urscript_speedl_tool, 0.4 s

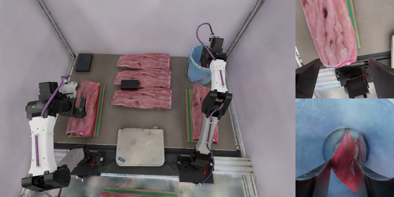R 370 803 700, 14 69 71, 98 1 -20, 41. L -362 737 318, 10 87 48, 98 0 -20, 91. Camera 968, 0 88 47, 100 0 0

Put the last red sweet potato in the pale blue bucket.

speedl(in_tool([-0.115, -0.001, 0.091, 0.00, -0.29, 0.00]), a=5) # right
rq_move(255) # right
speedl(in_tool([0.000, 0.000, 0.000, 0.00, 0.00, 0.00]), a=5) # left
rq_move(2) # left
